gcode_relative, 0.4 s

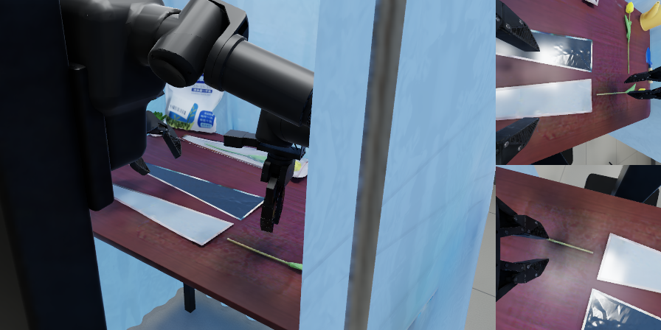R 243 -219 71, -13 5 -99, 95 30 -11, 39. L 249 103 91, 0 -63 -77, -100 0 0, 108. Camera -709 -875 831, 70 53 -47, 60 -80 0

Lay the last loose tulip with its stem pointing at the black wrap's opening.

T1 G91 G1 X31.5 Y-16.9 Z-0.3 A-7.8 B3.9 C13.2 S39.9
